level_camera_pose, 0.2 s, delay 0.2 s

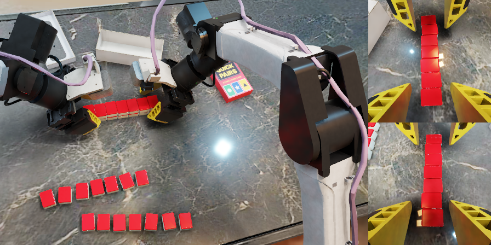R 35 663 398, -62 76 -21, -31 1 95, 56. L -78 658 370, 64 75 17, 26 0 -97, 56. Camera 693, 14 87 47, 99 -16 0
R509666350438576479469501595056 L480664342564575517526500403056

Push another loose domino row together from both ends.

R512657348443580482471501596056 L475657336558580516528498404056
